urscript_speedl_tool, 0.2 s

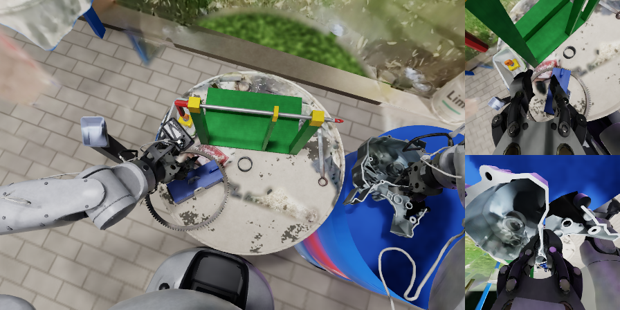R 414 660 110, -7 100 -4, -15 -5 -99, 6. L -111 653 196, 51 67 54, 66 10 -74, 31. Camera 805, 0 96 28, 100 0 0

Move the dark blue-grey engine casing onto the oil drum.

speedl(in_tool([-0.004, -0.002, -0.004, 0.00, 0.00, 0.00]), a=5) # right
rq_move(255) # right
speedl(in_tool([0.050, -0.084, -0.053, 0.27, 0.66, -0.19]), a=5) # left
rq_move(187) # left
